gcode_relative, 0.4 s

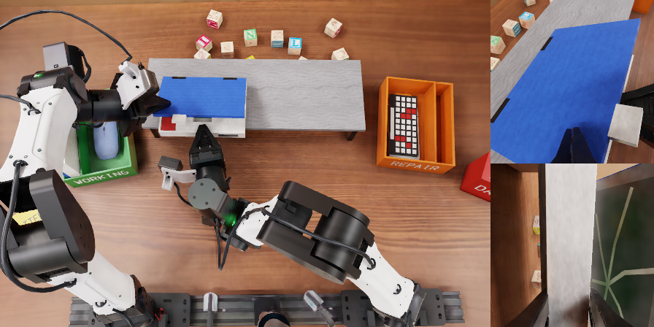R 354 122 103, 98 16 -10, 10 1 99, 26. L 385 192 177, 27 -80 -53, -95 -32 1, 0. Camera 24 27 902, 31 1 -95, -2 -100 -2

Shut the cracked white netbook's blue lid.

T1 G91 G1 X-0.3 Y0.1 Z-0.7 A-0.1 B0.2 C0.0 S39.7
T2 G91 G1 X0.1 Y0.4 Z-0.4 A0.1 B-0.2 C-0.1 S0.0
